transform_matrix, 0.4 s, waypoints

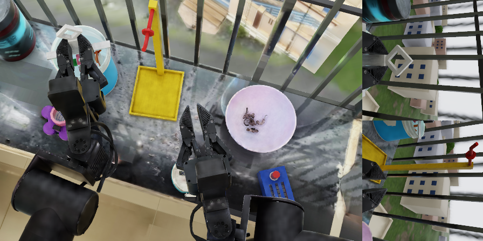R 406 -43 136, 96 -5 -28, -4 -100 4, 15. L 591 159 169, 98 0 -17, 0 -100 0, 18. Camera 174 34 891, 28 -6 -96, -21 -98 0
right matrix: 0.280 -0.039 0.959 0.406 0.029 -0.998 -0.049 -0.043 0.959 0.042 -0.279 0.136; gripper: 0.015
left matrix: 0.173 -0.002 0.985 0.591 0.003 -1.000 -0.003 0.159 0.985 0.003 -0.173 0.169; gripper: 0.018

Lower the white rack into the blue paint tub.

right matrix: 0.280 -0.037 0.959 0.406 0.030 -0.998 -0.048 -0.043 0.960 0.042 -0.278 0.135
left matrix: 0.176 -0.003 0.984 0.590 0.002 -1.000 -0.004 0.159 0.984 0.003 -0.176 0.168; gripper: 0.040
